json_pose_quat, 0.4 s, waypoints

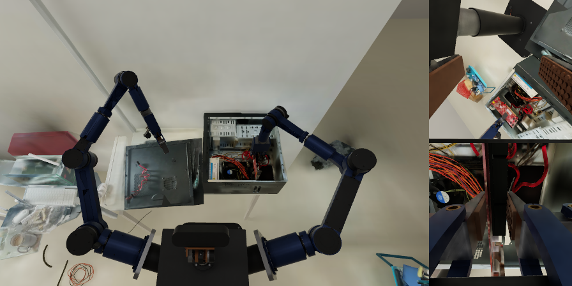R 476 -260 236, 1 1 -100, 2 -100 -1, 17. L 384 191 483, -50 -33 -80, 68 42 -60, 74. Camera -95 -45 1366, 50 1 -86, 1 -100 -1
{"right": {"position": [0.476, -0.260, 0.236], "rotation": [0.006, -1.000, -0.010, -0.003], "gripper": 0.017}, "left": {"position": [0.384, 0.191, 0.483], "rotation": [0.149, -0.460, -0.830, 0.278], "gripper": 0.074}}

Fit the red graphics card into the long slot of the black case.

{"right": {"position": [0.466, -0.266, 0.154], "rotation": [0.006, -1.000, -0.005, 0.002], "gripper": 0.000}, "left": {"position": [0.383, 0.189, 0.480], "rotation": [0.152, -0.460, -0.830, 0.278], "gripper": 0.075}}
